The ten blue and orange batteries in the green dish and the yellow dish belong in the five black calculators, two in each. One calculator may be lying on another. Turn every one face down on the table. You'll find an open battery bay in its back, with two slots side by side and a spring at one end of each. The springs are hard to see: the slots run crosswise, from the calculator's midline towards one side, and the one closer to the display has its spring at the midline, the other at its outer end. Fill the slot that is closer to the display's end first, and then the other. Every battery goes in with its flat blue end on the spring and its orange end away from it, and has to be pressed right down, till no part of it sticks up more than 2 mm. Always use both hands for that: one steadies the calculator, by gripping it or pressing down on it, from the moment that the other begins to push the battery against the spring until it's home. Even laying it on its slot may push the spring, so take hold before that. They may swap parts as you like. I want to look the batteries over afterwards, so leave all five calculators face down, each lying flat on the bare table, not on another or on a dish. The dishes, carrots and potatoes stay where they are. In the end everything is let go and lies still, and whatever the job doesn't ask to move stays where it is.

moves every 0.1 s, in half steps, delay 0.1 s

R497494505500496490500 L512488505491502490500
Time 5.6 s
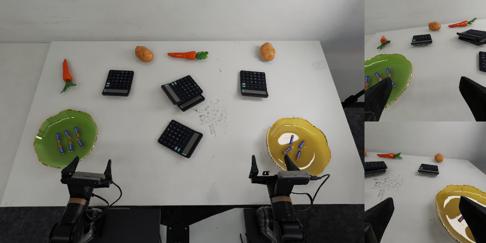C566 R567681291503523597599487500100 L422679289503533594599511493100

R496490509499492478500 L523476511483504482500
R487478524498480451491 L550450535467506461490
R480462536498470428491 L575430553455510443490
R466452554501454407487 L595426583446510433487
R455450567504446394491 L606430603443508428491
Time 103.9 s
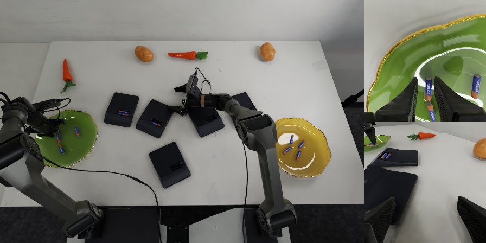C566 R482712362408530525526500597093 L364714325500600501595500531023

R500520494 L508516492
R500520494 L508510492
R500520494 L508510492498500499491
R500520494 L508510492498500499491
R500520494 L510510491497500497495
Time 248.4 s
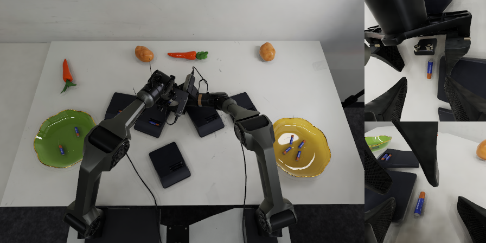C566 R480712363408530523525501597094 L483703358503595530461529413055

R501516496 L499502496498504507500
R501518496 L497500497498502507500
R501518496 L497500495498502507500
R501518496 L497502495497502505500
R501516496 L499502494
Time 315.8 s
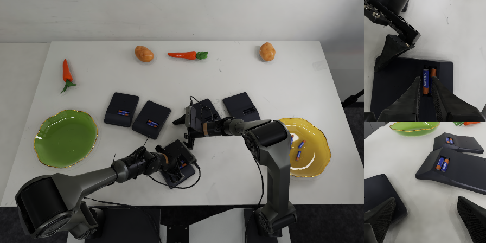C566 R485713320409541504505501600094 L495703292542589520560490420015

R513534495501498489500 L506490509
R513534495501498489500 L506490509
R513534495501500489500 L506490509
R513534495501498489500 L506492507
R513534495501498489500 L503496503
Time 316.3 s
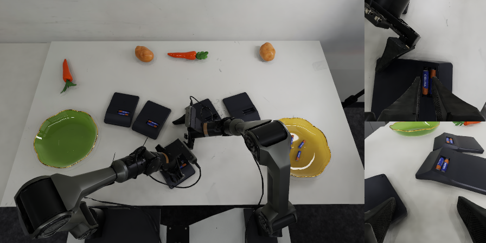C566 R485713320409541504505501600094 L496702293542588521560490420015

R513534495501498489500
R513534495501498489500
R513534495501498489500
R513534495501498489500 L500502502496502507500
R513534495501498489500 L500504502493502514500
R513534495501498489500 L500508502485506529494
R513534495501498489500 L496518501478506543494
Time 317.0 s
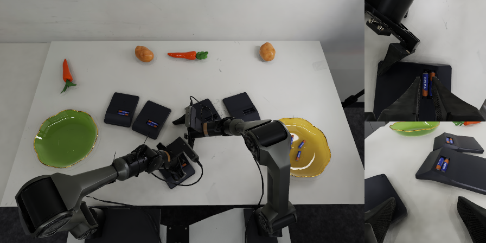C566 R485713320409541504505501600094 L497700294540590519560491420013

R513534495501498489500 L496522499473508550495
R513534495501498489500 L493524496472508554500
R513534495501498489500 L494526491475508548494
R513534495501498489500 L493528487480508542500
R513534495501498489500 L490532486486506528500
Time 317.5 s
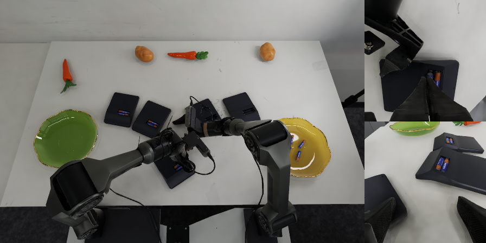C566 R485713320409541504505501600094 L497704296511599503558496418000

R513534495501498489500 L490534484492504516500
R513534495501498489500 L488536484496502507500
R513534495501498489500 L486538485
R513534495501498489500 L482542484
R513534495501498489500 L481542482
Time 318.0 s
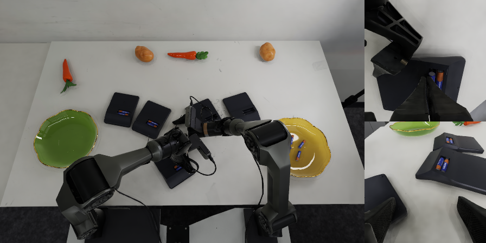C566 R485713320409541504505501600094 L496709294503600500557498418000

R513534495501500489500 L482538484
R513534495501498489500 L483536484
R513534495501498489500 L483534484495502505500
R513534495501498489500 L483534484494502508500
R513534495501498489500 L483534484494502508500
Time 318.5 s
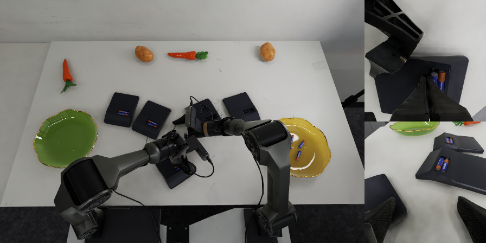C566 R485713320409541504505501600094 L495710294505600501557498418000

R513534495501498489500 L483534484494500508500
R513534495501498489500 L483534484494500508500
R513534495501498489500 L483534484494500508500
R513534495501498489500 L483534484494502508500
R513534495501498489500 L483534484494502508500
R513534495501498489500 L486526487494502508500
R513534495501498489500 L489520488494502508500
R513534495501498489500 L494506491494502508500
R513534495501498489500 L499492496494502508500
R513534495501498489500 L504480501495502505514
R513534495501498489500 L507468502497502505507
R513534495501498489500 L502472501497502503511
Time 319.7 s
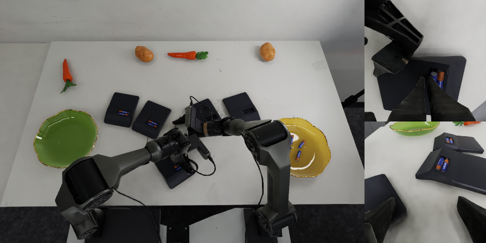C566 R485713320409541504505501600094 L496707295503600500557498418006

R513534495501498489500 L501476498497502503506
R513534495501498489500 L497488495497502503505
R513534495501498489500 L497494495
R513534495501498489500 L497498495
R513534495501498489500 L499500496
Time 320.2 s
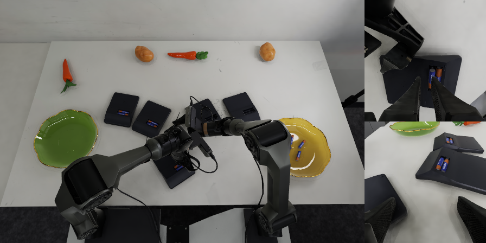C566 R485713320409541504505501600094 L496704295502600499557498418014

R513534495501498489500 L499500496
R513534495501498489500
R513534495501498489500
R513534495501498489500
R513534495501498489500 L503504495500502500496
R513534495501498489500 L504506493
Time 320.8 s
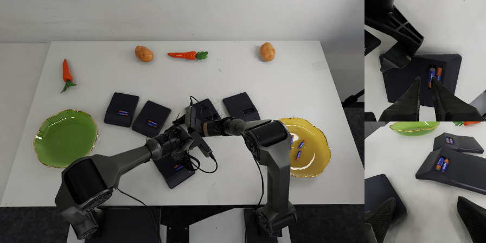C566 R485713320409541504505501600094 L496704295502600499557498418013

R513534495501498489500 L505514488498504500493
R513534495501498489500 L509520485498506500495
R513534495501498489500 L506530484498504500495
R513534495501498489500 L500538484
R513534495501498489500 L494544485
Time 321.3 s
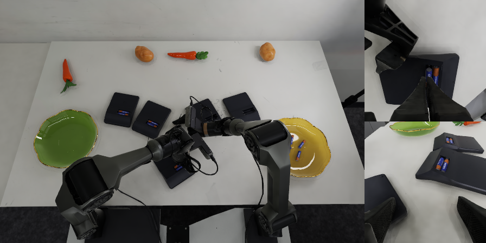C566 R485713320409541504505501600094 L497705293502600498555498416000

R513534495501498489500 L490544486
R513534495501498489500 L486544485
R513534495501498489500 L484542485
R513534495501498489500 L483540484
R513534495501498489500 L484536485
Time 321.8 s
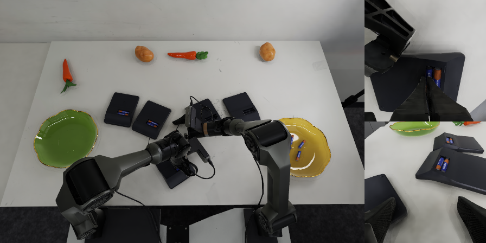C566 R485713320409541504505501600094 L495710292503600499555498416000

R513534495501498489500 L484534485
R513534495501498489500 L484534485495502505500
R513534495501498489500 L484534485496502507500
R513534495501498489500 L484534485496500507500
R513534495501498489500 L484534485496500507500
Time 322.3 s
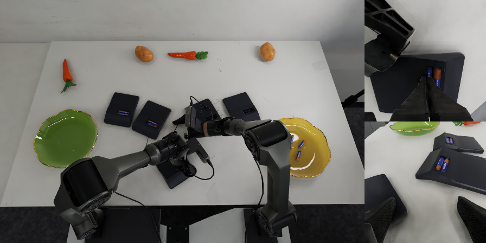C566 R485713320409541504505501600094 L495710292505600500554498416000

R513534495501498489500 L484534485496500507500
R513534495501498489500 L484534485496500507500
R513534495501498489500 L484534485494500508500
R511528495501498489500 L486528487494500508500
R509522496501498489500 L489522488496500507500
R505510497501498489500 L492510494496500507500
R501496498501498489500 L498498499496500507500
R506474499503498489500 L496480501495500505514
R512452499504498491500 L492462502497500505507
R538428497 L478452501500498502507
R563410495 L466446502506498499500
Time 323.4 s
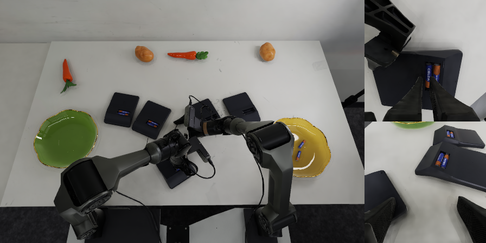C566 R487713320413549504505499600094 L495706292502600498554497416008

R596400497500508508500 L467460531519492493500
R618400493502514510500 L469480555528488489500
R635400489512536507500 L486504600541484483500
R641400487522556505500 L507514636553480474500
R645402486534582498492 L527514658559482465500
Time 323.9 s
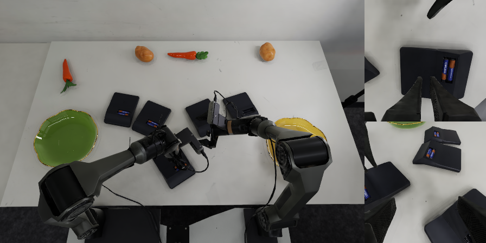C566 R511700319417552517517495598094 L490699302509599514559506420010

R649406496543602489492 L537514664560484458500
R657420500541608483490 L561510668562498435496
R665432500535610483494 L572504665565508424500
R612448503523574492500 L565500618549514434500
R613474498504570499495 L554496569534518438500
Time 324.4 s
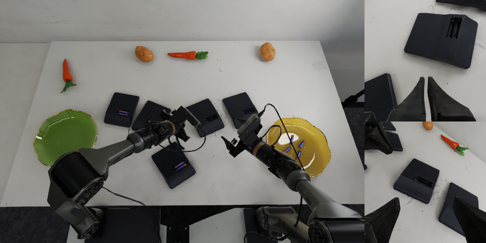C566 R542689317458552574570466563081 L499699335540575553568514428003

R621490497490574502495 L549498531522524439500
R644504491475588506493 L542502512515526445496
R660514489465600509495 L534502504511522452500
R664512490462608514492 L522502497505514470500
R663506492462612514494 L513502493500508484500
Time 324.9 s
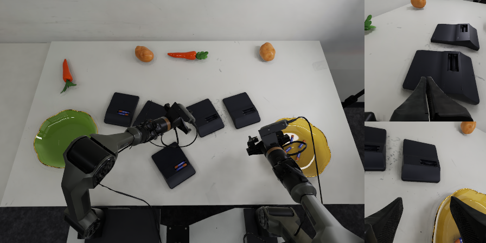C566 R570694314505569572592469523071 L506698343569546556561503421000

R659516493455616528492 L506504490498504492500
R654528490451618541495 L504508491497502495500
R631532490459610558494 L504508491
R615530492469602564500 L504508491
R586516499485578553500 L502508491
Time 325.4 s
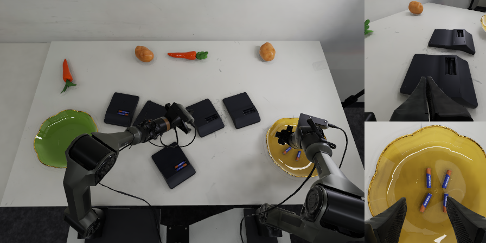C566 R602702310527594521589484457059 L507697342572543555560501420000

R564506507496558540500 L500506494
R536494514505532521500 L501504496
R521488519510518506500
R514484521512510499500
R512482522511508495500
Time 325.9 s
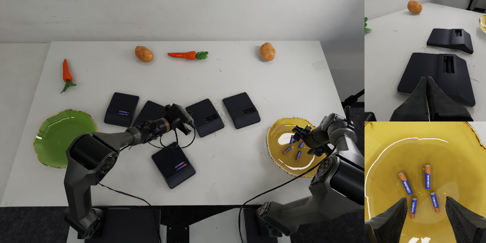C566 R611705308508599505575497434058 L507698341573542554560500420000

R512482522513508495500
R514482523513508495500
R511484520511506495500
R510486516509504496500
R507488513507504496500
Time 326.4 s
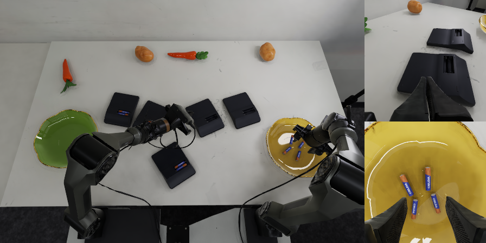C566 R611705309509599507574498432058 L507698341573543554560499420000

R506492507505502497500
R503494503
hold
hold
hold
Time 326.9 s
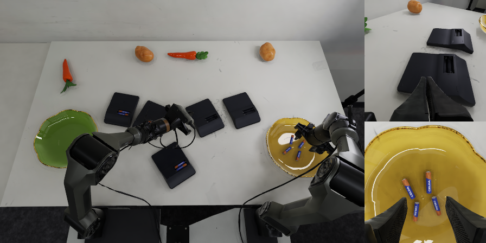C566 R612703310511599510573499431058 L507698341573543554560499420000

hold
R502508500499498502490 L503506503
R502514500499498502490 L505514505
R506526500497498503478 L513526509
R511540501493494506483 L518532514
R508552500493494506483 L520528514
R508554500493494506491 L517522512
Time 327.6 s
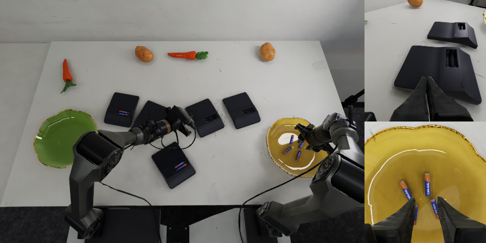C566 R614706311509599509573499431031 L507705342572545553560498420000

R504550501497496503495 L512518507506502499500
R500548498 L505516505506502499500
R497540497 L500522500
R494532493 L495532497
R494524493495498503500 L492536494
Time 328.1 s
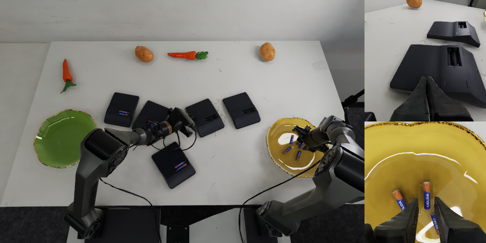C566 R615713312509599509574500432024 L509707343574540554560498420000

R494518491495498503500 L488540493497500505500
R494516491495498503491 L487538491496500507500
R494514491497498503491 L487538491494500510500
R494514493497498503495 L487540491493500512500
R494512493 L487540491492500510500
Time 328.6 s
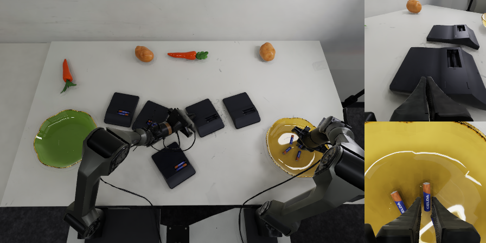C566 R615715311508599508574499432015 L509707343575537555559499419000

R497508495 L487540491492500510500
R497506497 L487540491492500510500
R497506497498498500486 L489536490494500510500
R497504497498500500486 L489536490492500510500
R499504496498500500492 L489538490493500512500
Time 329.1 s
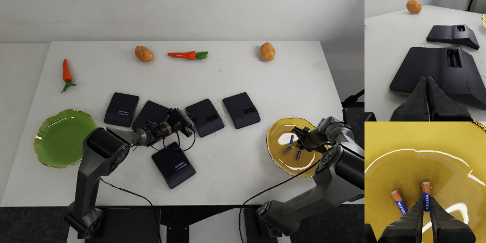C566 R614715311508599508574500432009 L509707343575537555559499419000

R499504496498500500492 L489538490492500510500
R499504496498500500492 L490534492494500510500
R499504496 L490532492494500510500
R499504496 L490534492494500510500
R499504496 L490534492494500510500
R499504496 L490534492494500510500
R499504496 L489536490492500510500
R499504496 L489536490492500510500
R499504496 L490534492492498510500
R499504496 L490534492492500510500
R499492496 L490534492494500510500
R499482496 L490532492494500508500
R490462500 L490532492494500510500
R483438506500502502492 L490534492492500510500
R453422518503506505492 L489536490492500510500
R428410534509510504492 L489534490494500510500
R390420548511516510492 L492532492494500510500
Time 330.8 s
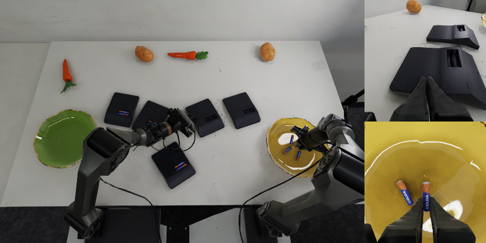C566 R610710311505600506573500432009 L509707343575536555559499419000

R367432554512520514492 L490534492494500510500
R351442556511520518492 L490534492492500510500
R345448555509520518492 L490534492492500510500
R342452554505520521492 L489534490492500510500
R342454552503522522492 L490532492494500508500
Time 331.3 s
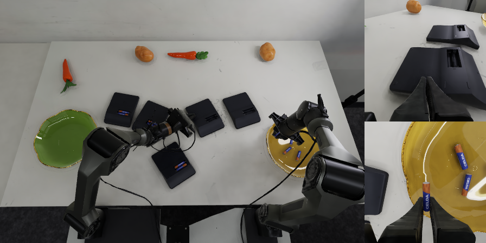C566 R583702320497600508566508425009 L509707343575536555559499419000

R341456550500522523492 L490532492494500508500
R339462547495522522492 L492532492494500510500
R336470545491524523492 L491536490492500510500
R336476543489524521492 L491536490492500510500
R335480541487526522492 L490534492492500510500
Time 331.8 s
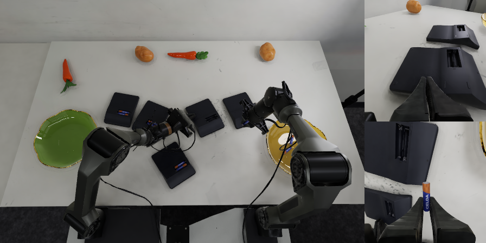C566 R552698330485599506554513417009 L509707343575536555559499419000

R335484539484528520492 L490534492494500508500
R354492535482526519492 L490532492494500508500
R373500530484524517492 L492532492494500510500
R417506521487518514492 L489536490492500510500
R451506518492514510492 L489536490492500510500
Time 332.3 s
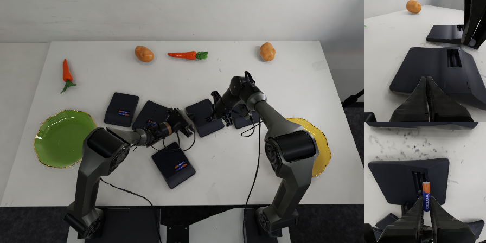C566 R522702338474597497537507407009 L509707343575536555559499419000

R478500512496508507492 L490534492492498510500
R492494510500504506492 L489534490492500510500
R494484510 L490534492492500510500
R494480510505502505492 L490532492494498508500
R494478510505502503492 L490534492494500508500
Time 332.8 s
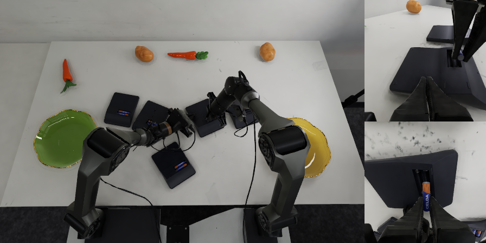C566 R521705338473596494534504406009 L509707343575536555559499419000

R492478510505500503492 L490534492494500510500
R494478508 L490534492492498510500
R492478510505500505492 L489536490492500510500
R494480508 L490534492492500510500
R495482505 L490532492492498508500
R497486505 L490532492494500508500
R499490502 L490532492494500510500
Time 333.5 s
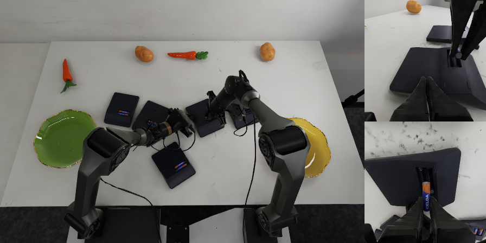C566 R520704339472596495533505406009 L509707343575536555559499419000

R500492500 L490534492494500510500
R501496498 L489536490492500510500
L490534492492498510500
L490534492492498510500
L490534492492500510500
